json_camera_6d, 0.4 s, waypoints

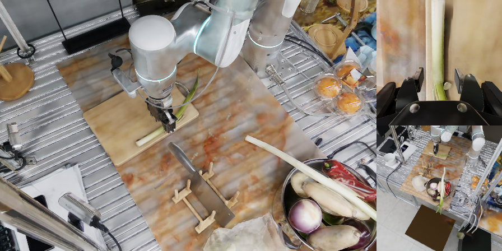R -86 -3 1051, -3 46 89, -62 -71 34, 50. Camera 990, 2 -45 -89
{"arm": {"position": [-0.086, -0.003, 1.051], "rotation": [-0.785, 0.541, -0.302, -0.619, -0.706, 0.344], "gripper": 0.050}}

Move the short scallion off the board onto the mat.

{"arm": {"position": [-0.085, 0.004, 1.068], "rotation": [-0.785, 0.542, -0.299, -0.618, -0.707, 0.344], "gripper": 0.050}}
